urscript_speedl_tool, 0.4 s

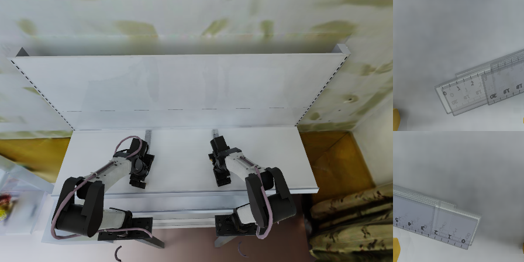R 107 912 361, -8 98 18, 27 20 -94, 93. L -222 911 351, 8 98 20, 23 -22 95, 93. Camera 934, 1 84 54, 100 -1 0

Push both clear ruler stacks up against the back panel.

speedl(in_tool([0.021, -0.086, 0.017, 0.00, 0.02, -0.01]), a=5) # right
rq_move(0) # right
speedl(in_tool([0.023, 0.085, 0.020, 0.00, 0.02, -0.01]), a=5) # left
rq_move(0) # left
